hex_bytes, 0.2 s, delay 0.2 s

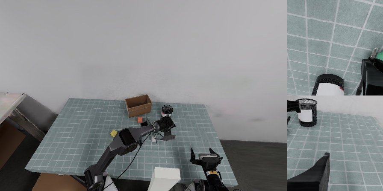R 356 753 284, 6 32 95, 99 -10 -3, 100. L 165 831 462, 7 94 33, -99 11 -13, 7. Camera 896, 2 72 69, 100 -3 0

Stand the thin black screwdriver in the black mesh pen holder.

8008008008008008000006D16DB6F892D85538BFFF
